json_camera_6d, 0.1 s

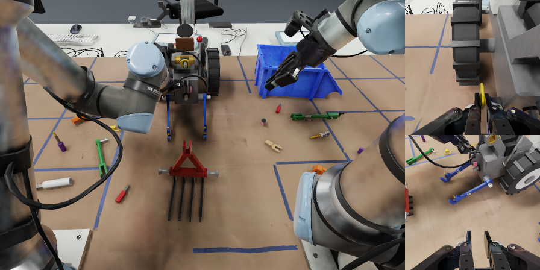R 190 -144 656, -55 44 71, 33 -67 67, 22. L -134 -155 801, -4 1 100, 100 -2 4, 9. Camera 562, 1 -71 -70
{"right": {"position": [0.190, -0.144, 0.656], "rotation": [-0.765, -0.603, -0.226, 0.328, -0.667, 0.669], "gripper": 0.022}, "left": {"position": [-0.134, -0.155, 0.801], "rotation": [-0.024, -1.000, 0.006, 0.999, -0.023, 0.044], "gripper": 0.009}}

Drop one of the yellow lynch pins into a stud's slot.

{"right": {"position": [0.190, -0.143, 0.656], "rotation": [-0.765, -0.604, -0.225, 0.328, -0.665, 0.671], "gripper": 0.022}, "left": {"position": [-0.134, -0.156, 0.800], "rotation": [-0.024, -1.000, 0.004, 0.999, -0.024, 0.044], "gripper": 0.000}}
